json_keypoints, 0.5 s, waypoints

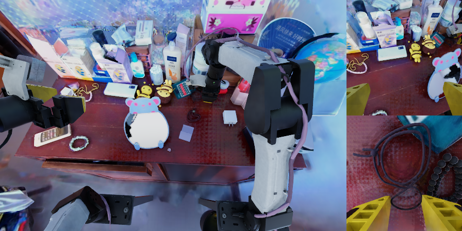R 444 -131 20, 1 0 -100, 99 -16 1, 38. L 254 279 260, 76 -29 -58, -30 -95 8, 92. Camera 54 -3 556, 47 4 -88, 5 -100 -2
{"right": {"points": [442.1, -130.6, 140.3, 414.7, -125.9, 20.0, 472.4, -135.4, 20.7]}, "left": {"points": [162.6, 313.6, 330.0, 237.2, 225.6, 264.7, 270.5, 332.6, 255.5]}}

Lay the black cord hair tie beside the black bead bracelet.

{"right": {"points": [441.3, -136.0, 131.3, 413.1, -131.9, 11.5, 467.7, -141.6, 11.2]}, "left": {"points": [162.5, 313.4, 329.9, 237.0, 225.4, 264.7, 270.4, 332.4, 255.4]}}
